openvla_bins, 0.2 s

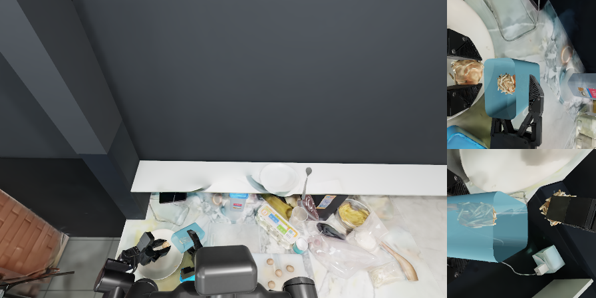R -194 464 1208, -55 -57 62, 37 -83 -43, 59. L -288 485 1125, 48 11 87, 68 57 -45, 32. Camera 1303, 3 -65 -76

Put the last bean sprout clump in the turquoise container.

128 128 128 128 128 128 44 153 121 122 135 131 120 0
